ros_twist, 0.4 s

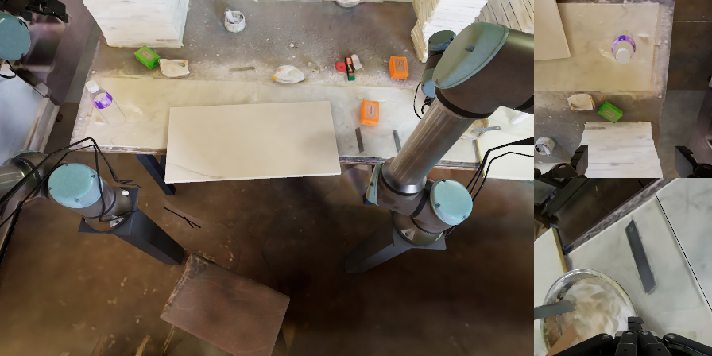R 389 -638 57, -20 -44 -88, 36 80 -48, 0. L 372 561 424, 48 0 -88, 0 100 0, 88. Camera -311 -25 1015, 41 1 -91, 4 -100 1

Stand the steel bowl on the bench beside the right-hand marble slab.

right_twist: {linear: {x: 0.006, y: 0.011, z: 0.039}, angular: {x: 0.00, y: 0.01, z: 0.00}}
right_gripper: {position: 0.032}
left_twist: {linear: {x: 0.000, y: 0.000, z: 0.000}, angular: {x: 0.00, y: 0.00, z: 0.00}}
left_gripper: {position: 0.088}
